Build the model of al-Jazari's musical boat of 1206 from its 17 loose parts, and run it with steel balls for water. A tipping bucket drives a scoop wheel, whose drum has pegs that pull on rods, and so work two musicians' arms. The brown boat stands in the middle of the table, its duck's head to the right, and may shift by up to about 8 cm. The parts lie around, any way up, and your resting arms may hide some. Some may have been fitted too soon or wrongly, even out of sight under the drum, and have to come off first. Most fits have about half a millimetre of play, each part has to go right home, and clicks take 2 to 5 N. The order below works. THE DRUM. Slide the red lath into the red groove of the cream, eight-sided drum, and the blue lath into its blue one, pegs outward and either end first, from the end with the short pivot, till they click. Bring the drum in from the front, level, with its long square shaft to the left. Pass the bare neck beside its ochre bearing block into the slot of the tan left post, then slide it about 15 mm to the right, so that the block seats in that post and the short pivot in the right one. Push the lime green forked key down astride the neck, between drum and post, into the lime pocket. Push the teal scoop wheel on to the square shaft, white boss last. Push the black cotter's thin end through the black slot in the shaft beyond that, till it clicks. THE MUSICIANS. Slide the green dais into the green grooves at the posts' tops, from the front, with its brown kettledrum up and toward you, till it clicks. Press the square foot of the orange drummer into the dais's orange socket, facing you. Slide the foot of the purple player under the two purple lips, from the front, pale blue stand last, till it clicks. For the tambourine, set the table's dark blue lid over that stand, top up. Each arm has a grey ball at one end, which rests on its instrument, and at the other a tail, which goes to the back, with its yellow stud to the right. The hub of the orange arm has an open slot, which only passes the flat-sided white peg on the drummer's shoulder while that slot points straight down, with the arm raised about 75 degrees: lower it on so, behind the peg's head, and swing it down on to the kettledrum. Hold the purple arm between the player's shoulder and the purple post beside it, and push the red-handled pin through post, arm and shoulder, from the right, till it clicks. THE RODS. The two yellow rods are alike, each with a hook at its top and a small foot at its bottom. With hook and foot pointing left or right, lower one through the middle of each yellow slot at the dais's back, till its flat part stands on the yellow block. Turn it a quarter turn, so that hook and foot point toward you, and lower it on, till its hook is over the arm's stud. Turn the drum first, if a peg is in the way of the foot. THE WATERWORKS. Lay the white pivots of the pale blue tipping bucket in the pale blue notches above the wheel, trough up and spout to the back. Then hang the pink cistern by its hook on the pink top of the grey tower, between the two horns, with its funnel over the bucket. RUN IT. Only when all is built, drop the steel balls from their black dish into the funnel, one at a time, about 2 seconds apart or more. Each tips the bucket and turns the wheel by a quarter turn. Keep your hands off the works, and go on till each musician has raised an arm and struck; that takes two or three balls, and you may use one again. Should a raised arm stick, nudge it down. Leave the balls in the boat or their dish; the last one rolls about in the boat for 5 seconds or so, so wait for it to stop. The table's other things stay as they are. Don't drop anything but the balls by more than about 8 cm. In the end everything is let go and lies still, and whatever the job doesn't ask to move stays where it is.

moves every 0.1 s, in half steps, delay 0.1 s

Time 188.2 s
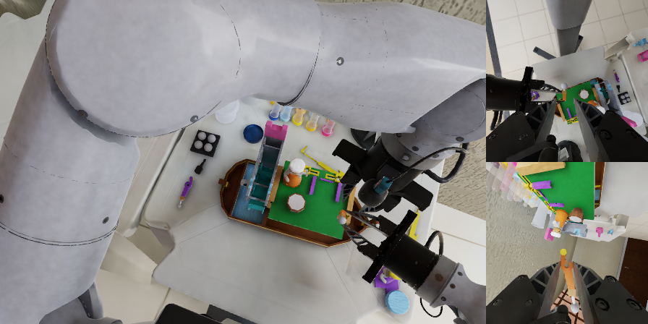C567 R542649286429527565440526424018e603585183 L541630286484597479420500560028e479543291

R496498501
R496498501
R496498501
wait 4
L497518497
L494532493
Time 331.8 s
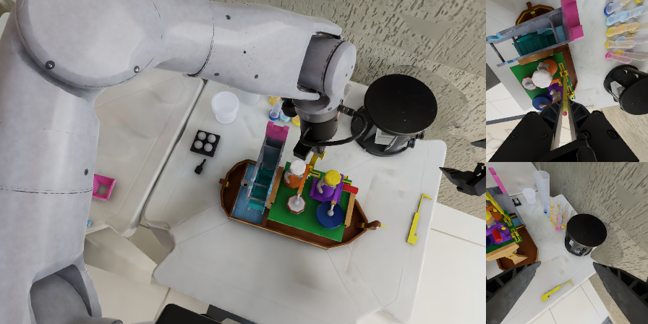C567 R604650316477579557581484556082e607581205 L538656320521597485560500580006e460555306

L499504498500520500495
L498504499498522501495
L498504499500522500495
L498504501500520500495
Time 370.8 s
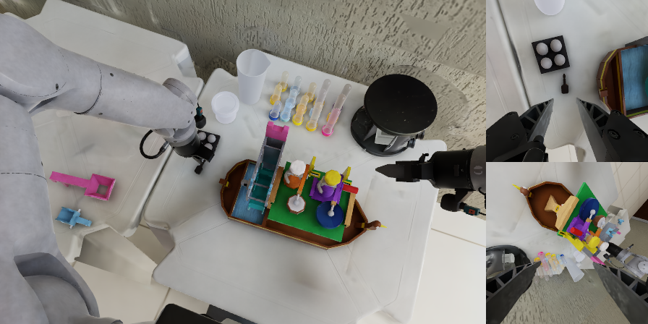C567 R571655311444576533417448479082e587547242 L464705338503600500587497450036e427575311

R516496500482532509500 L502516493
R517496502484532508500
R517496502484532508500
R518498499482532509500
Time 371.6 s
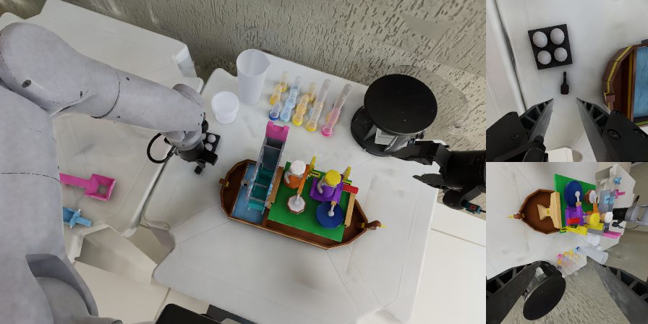C567 R578653312450577539427438530082e587545240 L464709337499600497588499453036e431579312

R519498501484532510500
R519498501484532510500
R519498501486532510500
R519498501486532510500
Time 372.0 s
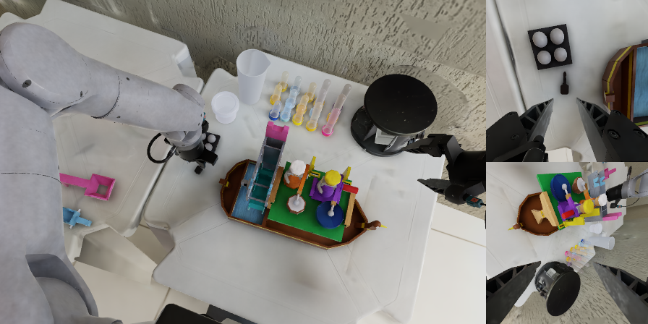C567 R582653313454578543446437556082e586544241 L464709337499600497588499453036e431579312

R518498499484532510500
R516500500484530510500
R517500502487532512500
R519500503487532512500
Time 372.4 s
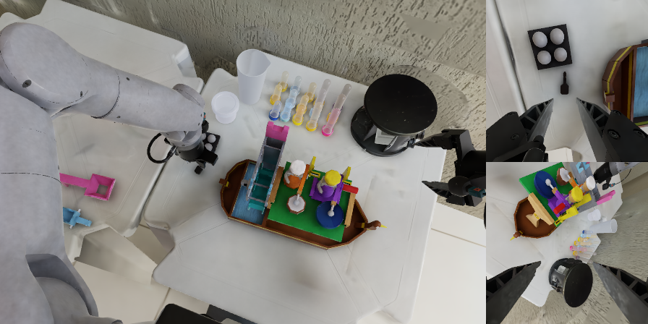C567 R585652313457578545465440572082e584543242 L464709337499600497588499453036e431579312

R518500499487532512500
R519500501487532512500
R518500499487530512500e506500492
R518500499487530512500e514502484
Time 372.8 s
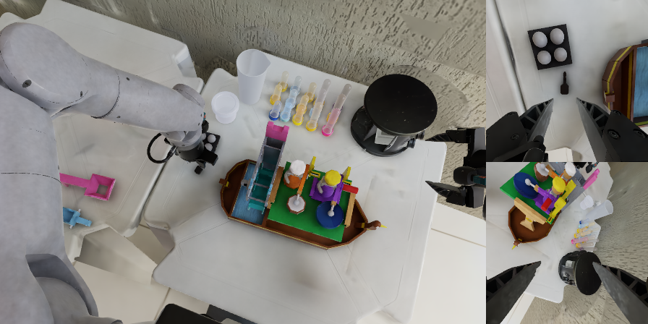C567 R590652314462579548493446584082e582542244 L464709337499600497588499453036e431579312

R520496505491534515500
R520496505491534515500
R519498501489534513500
R521498501489534513500e517502479
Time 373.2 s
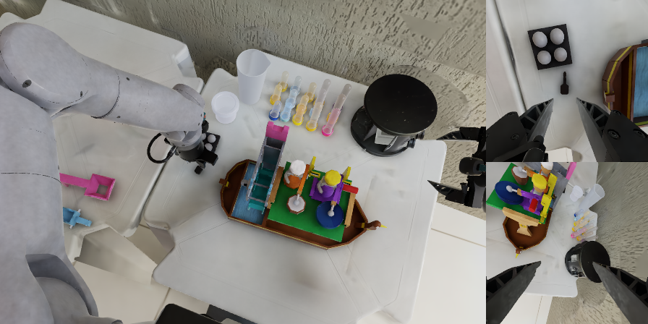C567 R594652315465579550520454586082e584543242 L464709337499600497588499453036e431579312

R519498501489532515500e521504476
R516494504494534518500
R518494506494534516500
R517496502492532517500
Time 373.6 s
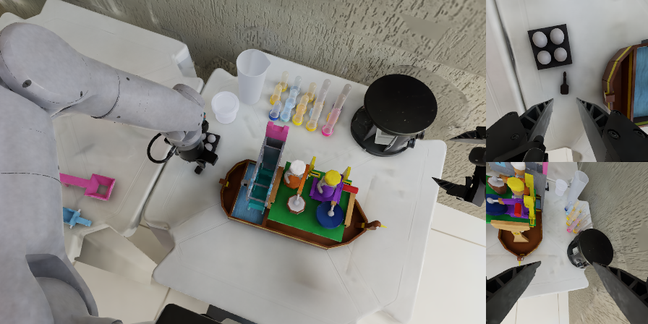C567 R598652315470579553546464581082e587543239 L464709337499600497588499453036e431579312

R515496502492532517500
R511496503496520509500
R509496502498516507500
R509496502496520509500
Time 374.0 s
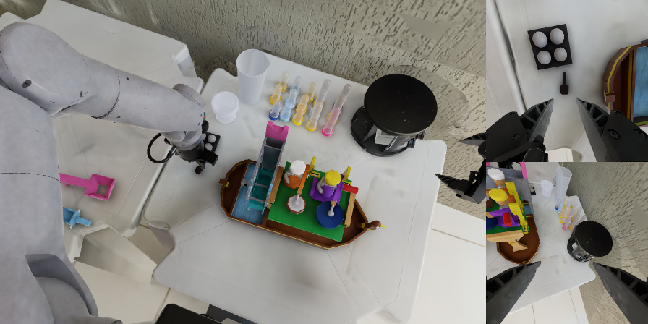C567 R601651316473579555564472572082e588544237 L464709337499600497588499453036e431579312

R506496500495520512500
R506498500495520512500
R509496502497520511500
R509496502497520511500
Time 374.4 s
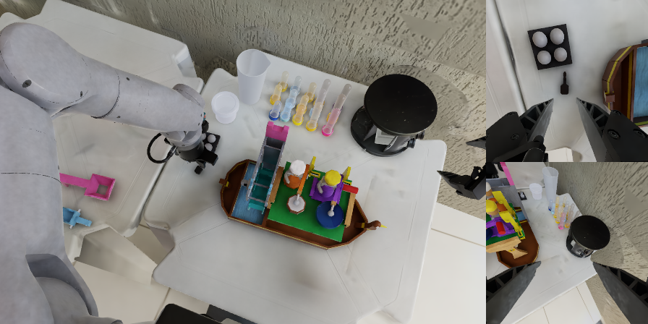C567 R603651316475579555574479564082e589544235 L464709337499600497588499453036e431579312

R507496502498514509500
R502498501501506504500e507504488
hold
hold
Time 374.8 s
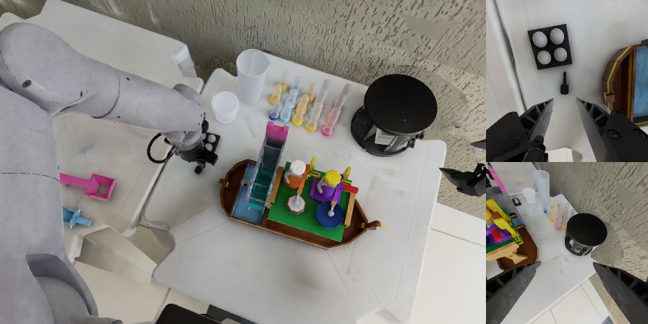C567 R604651316476579557581484556082e590544233 L464709337499600497588499453036e431579312

hold
hold
L500512500
L500524500
L500530500500502500500
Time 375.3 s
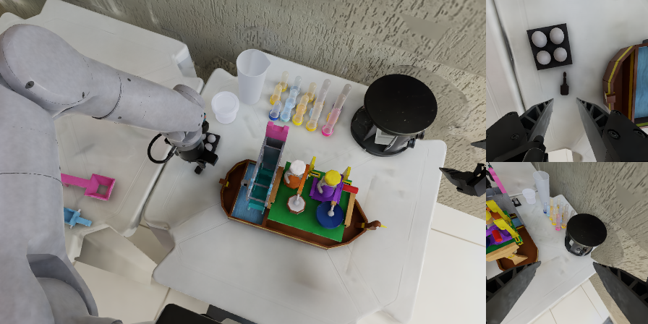C567 R604650316476579557582484556082e591545233 L464711337499600497588499453036e431580312

L500530500
L501518502
L500516500
L501516502
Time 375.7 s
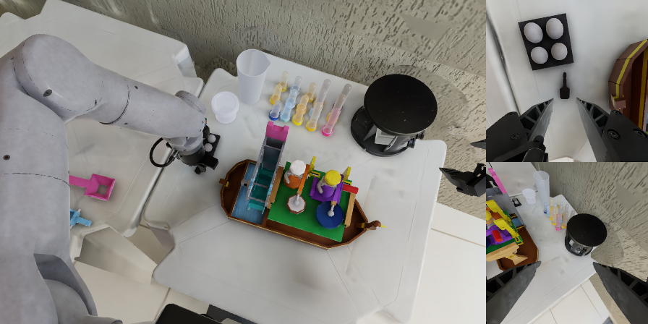C567 R604650316476579557582484556082e591545233 L464716336499600497588499452036e433584312

L500518500
L501510502
L501508502
L501510502
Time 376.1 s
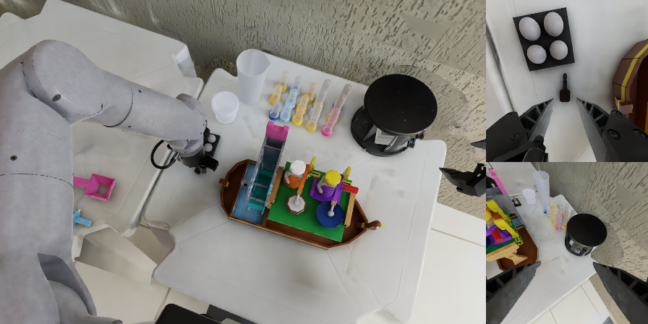C567 R604650316476579557582484556082e591545233 L464718336499600497588499452036e434586312

L502512499
L502512499
L501510502
L501506502502502499464
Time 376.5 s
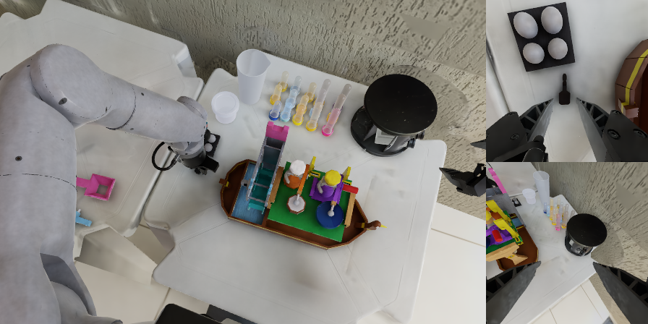C567 R604650316476579557582484556082e591545233 L464720336499600497588499452036e435588312

L501502502502502499464
L502500499500500500479
L500500500500500500484
L500500500500500500484
